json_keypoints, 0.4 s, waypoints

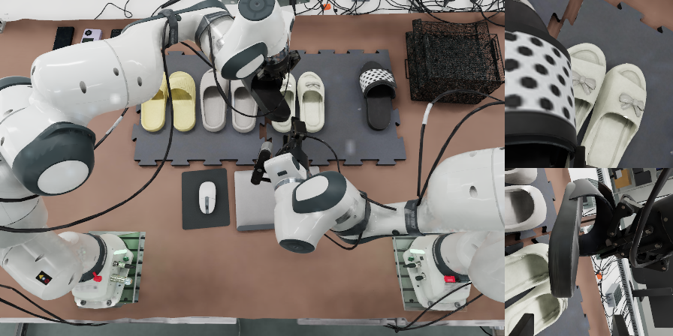R 319 -65 295, 92 -5 -40, 38 -26 89, 65. L 511 -49 265, 23 -21 -95, 33 -90 29, 8. Camera -44 24 1036, 32 2 -95, 0 -100 -2
{"right": {"points": [209.3, -59.7, 343.3, 303.3, -54.1, 257.7, 335.0, -76.1, 332.9]}, "left": {"points": [483.1, -22.8, 379.1, 515.9, -61.1, 269.3, 506.7, -36.1, 261.3]}}

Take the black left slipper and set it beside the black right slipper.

{"right": {"points": [209.3, -59.7, 343.3, 303.2, -54.1, 257.6, 335.1, -76.2, 333.0]}, "left": {"points": [474.4, -33.9, 392.4, 507.9, -74.1, 284.0, 501.0, -56.6, 277.2]}}
